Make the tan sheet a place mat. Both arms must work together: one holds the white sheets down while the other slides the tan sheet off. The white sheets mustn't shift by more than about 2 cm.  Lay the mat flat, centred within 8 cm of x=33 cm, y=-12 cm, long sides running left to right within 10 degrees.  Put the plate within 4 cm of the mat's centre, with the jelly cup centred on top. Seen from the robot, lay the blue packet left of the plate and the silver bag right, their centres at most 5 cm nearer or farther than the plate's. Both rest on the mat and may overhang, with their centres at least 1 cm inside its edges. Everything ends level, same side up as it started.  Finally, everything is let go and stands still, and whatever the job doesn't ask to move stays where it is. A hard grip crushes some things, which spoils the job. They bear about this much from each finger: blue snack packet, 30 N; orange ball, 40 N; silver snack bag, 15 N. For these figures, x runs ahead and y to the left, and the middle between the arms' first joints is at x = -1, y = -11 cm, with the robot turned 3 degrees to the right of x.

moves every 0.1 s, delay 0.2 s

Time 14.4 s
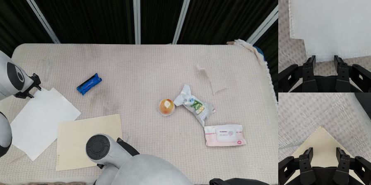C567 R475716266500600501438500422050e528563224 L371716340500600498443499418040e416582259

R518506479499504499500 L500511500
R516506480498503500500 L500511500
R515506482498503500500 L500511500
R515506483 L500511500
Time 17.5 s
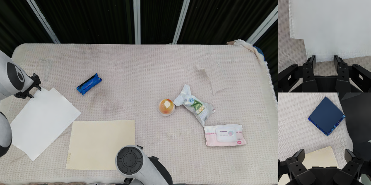C567 R499709254502600498470499405085e541553209 L371716340500600498443499418040e416582259

R515496492502468502500 L500511500
R515496493502468502500 L500511500
R515496493502469502500 L500511500
R515496493502469502500 L500511500
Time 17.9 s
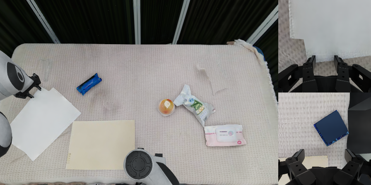C567 R505709252502600498499498400085e543552207 L371716340500600498443499418040e416582259

R516496493502469502500 L500511500
R516498494502470502500 L500511500
R517500495503471502500 L500511500
R514505497503479501500 L500511500
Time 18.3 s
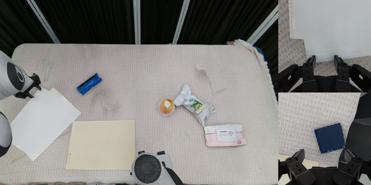C567 R510710249501600497527497404085e544551205 L371716340500600498443499418040e416582259

R511508499502487501500 L500511500
R508510500502492501500 L500511500
R504512502502493501500 L500511500
R502513502501495501500 L500511500
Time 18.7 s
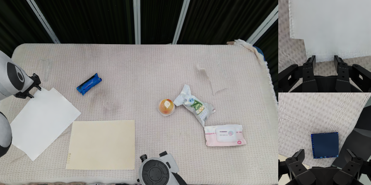C567 R515711247501600499543498410085e545551205 L371716340500600498443499418040e416582259

R499516501500497501500 L500511500
R494517499499497501500 L500511500
R491518498500497501500 L500511500
R489516499500497501500 L500511500
